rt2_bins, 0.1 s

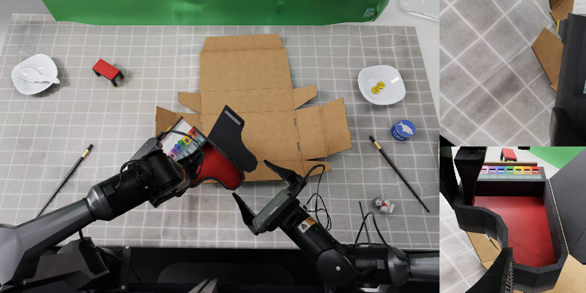R 164 -55 189, 72 63 -29, 69 -68 24, 87. L 180 96 141, 21 -7 -98, 71 -67 20, 10. Camera 2 2 856, 34 2 -94, 2 -100 -2

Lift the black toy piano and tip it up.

0 128 128 128 128 128 128 30 128 128 128 128 128 128 255
